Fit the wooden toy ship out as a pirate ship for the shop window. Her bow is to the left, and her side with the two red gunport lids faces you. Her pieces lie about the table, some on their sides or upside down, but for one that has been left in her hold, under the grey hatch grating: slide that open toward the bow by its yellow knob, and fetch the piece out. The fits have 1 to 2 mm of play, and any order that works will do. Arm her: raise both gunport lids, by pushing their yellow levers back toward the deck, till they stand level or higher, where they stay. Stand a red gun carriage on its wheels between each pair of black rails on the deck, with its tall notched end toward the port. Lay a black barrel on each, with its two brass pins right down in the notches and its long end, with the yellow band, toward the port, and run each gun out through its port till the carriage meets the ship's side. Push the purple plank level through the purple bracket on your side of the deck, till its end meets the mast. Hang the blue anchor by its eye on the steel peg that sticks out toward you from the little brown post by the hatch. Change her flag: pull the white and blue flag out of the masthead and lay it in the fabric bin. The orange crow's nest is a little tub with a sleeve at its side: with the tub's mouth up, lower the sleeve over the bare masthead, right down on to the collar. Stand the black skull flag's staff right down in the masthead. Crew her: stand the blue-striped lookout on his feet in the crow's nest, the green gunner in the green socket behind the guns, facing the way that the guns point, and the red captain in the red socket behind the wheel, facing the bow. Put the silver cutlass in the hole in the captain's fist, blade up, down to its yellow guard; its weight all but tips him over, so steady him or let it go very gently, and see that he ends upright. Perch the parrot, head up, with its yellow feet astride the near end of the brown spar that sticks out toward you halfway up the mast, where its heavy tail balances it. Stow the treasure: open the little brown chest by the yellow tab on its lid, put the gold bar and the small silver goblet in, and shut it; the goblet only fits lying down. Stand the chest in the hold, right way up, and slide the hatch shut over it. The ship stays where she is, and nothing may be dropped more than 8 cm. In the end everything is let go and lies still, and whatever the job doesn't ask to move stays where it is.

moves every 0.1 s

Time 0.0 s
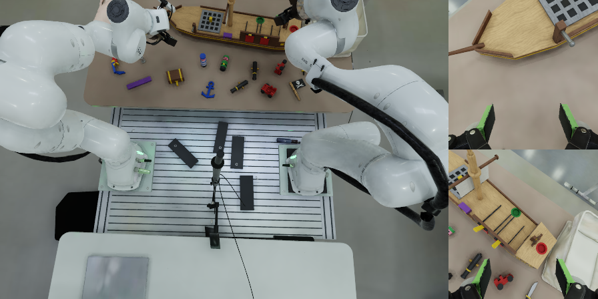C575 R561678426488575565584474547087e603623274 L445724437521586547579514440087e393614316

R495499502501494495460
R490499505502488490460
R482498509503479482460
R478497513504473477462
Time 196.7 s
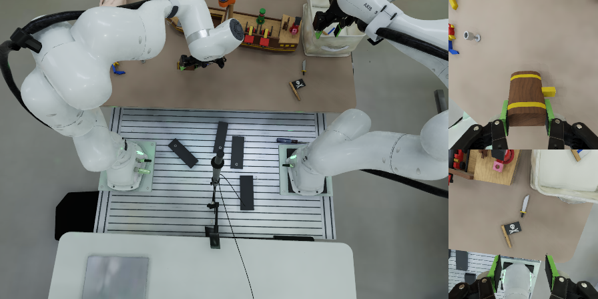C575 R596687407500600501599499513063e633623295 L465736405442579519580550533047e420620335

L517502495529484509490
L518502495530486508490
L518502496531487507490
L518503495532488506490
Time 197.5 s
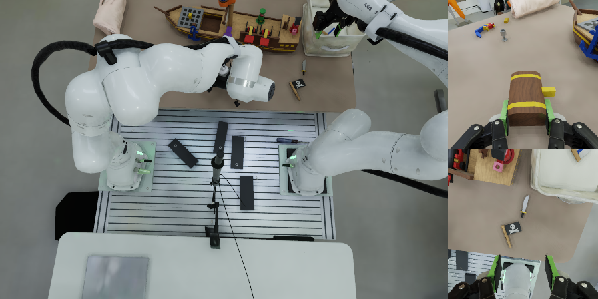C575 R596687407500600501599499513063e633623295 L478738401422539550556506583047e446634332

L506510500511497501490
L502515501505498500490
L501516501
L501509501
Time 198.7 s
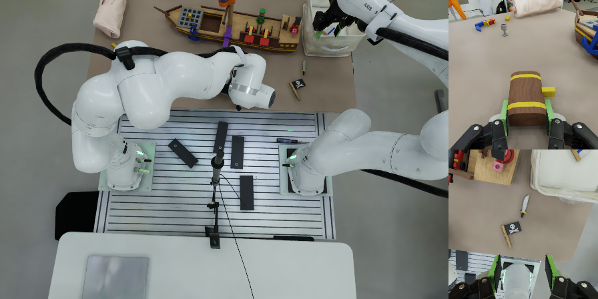C575 R596687407500600501599499513063e633623295 L479745401421535550554501584047e451639332

L501508500
L501505500
L501502500
hold
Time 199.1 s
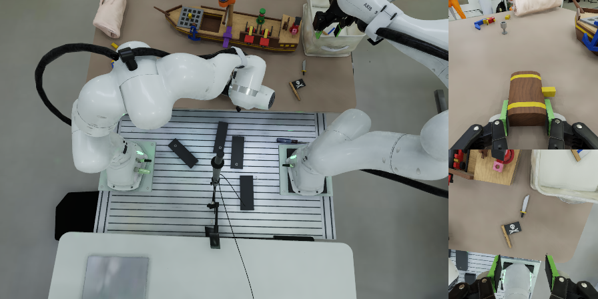C575 R596687407500600501599499513063e633623295 L479747401421535551554501584047e452640332

hold
L500496501499507499490
L499491501498513498490
L496491500498518497490
L494496500498518498490
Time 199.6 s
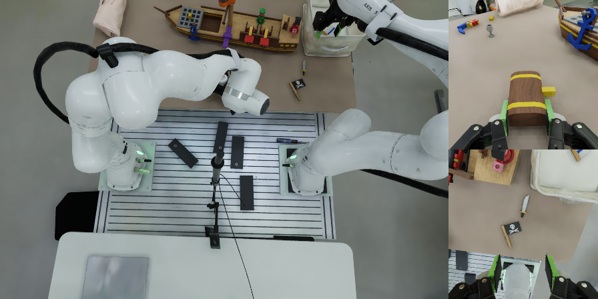C575 R596687407500600501599499513063e633623295 L479744401433538563569501573047e444633330

L495502502500519499490
L496502501501519500490
L497499500501519500490
L496499500500518500490
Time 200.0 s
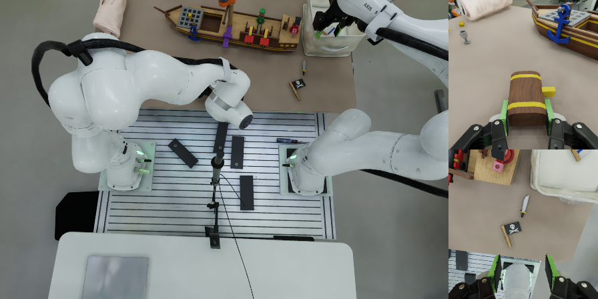C575 R596687407500600501599499513063e633623295 L478744401452538579586501552047e436626328

L496500501500518500490
L496500501500519499490
L496500501500519499490
L496500501499519499490
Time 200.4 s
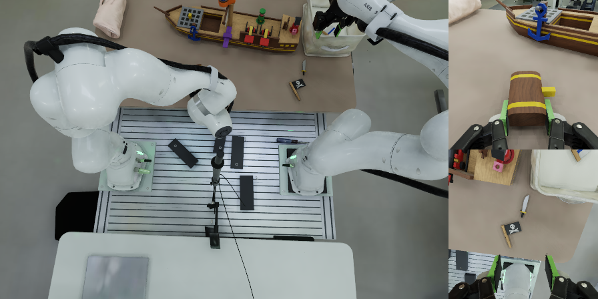C575 R596687407500600501599499513063e633623295 L478744401475538589596501527047e426621327

L496500501500518499490
L497500500500519499490
L496500500502519500490
L496500501503518500490
